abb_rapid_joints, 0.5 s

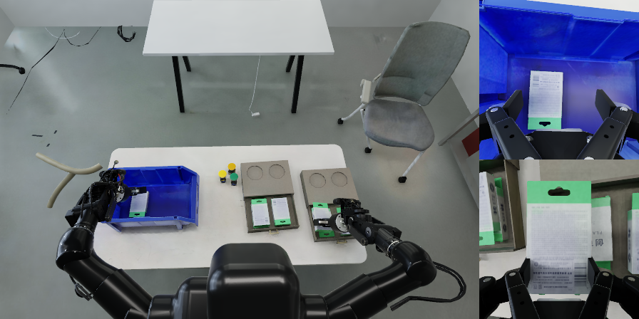R joints 79 -64 -29 85 -57 30 1, 346 -370 97, 25 20 -95, 0 -98 -20, 66. L joints -80 52 24 -54 55 -38 -5, 472 442 161, 44 -7 -90, 6 -99 11, 88. Camera 1 8 1275, 49 -2 -87, -1 -100 1
T_ROB_R: MoveAbsJ [78.8,-63.8,-28.5,84.8,-57.1,29.9,0.7], vmax, fine, tool0;
T_ROB_R: g_MoveTo 66.3;
T_ROB_L: MoveAbsJ [-80.1,52.5,24.2,-53.6,54.8,-37.8,-5.1], vmax, fine, tool0;
T_ROB_L: g_MoveTo 87.6;

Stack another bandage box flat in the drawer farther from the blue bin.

T_ROB_R: MoveAbsJ [78.0,-64.3,-29.9,87.4,-61.7,24.7,-4.1], vmax, fine, tool0;
T_ROB_R: g_MoveTo 62.5;
T_ROB_L: MoveAbsJ [-73.8,47.9,25.6,-51.2,57.0,-27.9,-3.3], vmax, fine, tool0;
T_ROB_L: g_MoveTo 87.8;
